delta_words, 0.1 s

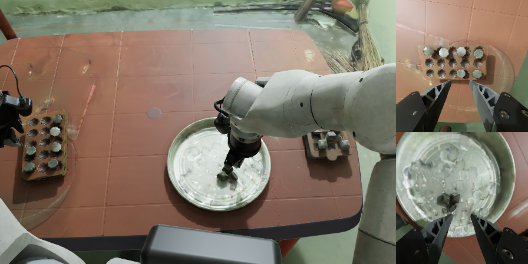R 115 786 388, 0 100 0, 58 0 81, 39. L -459 733 431, 0 100 0, 18 0 -98, 39. Camera 856, 0 85 52, 100 0 0

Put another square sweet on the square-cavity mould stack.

R left 12 down 5 away 2 cw 14 open 1 L right 0 tipaway 0 open 1
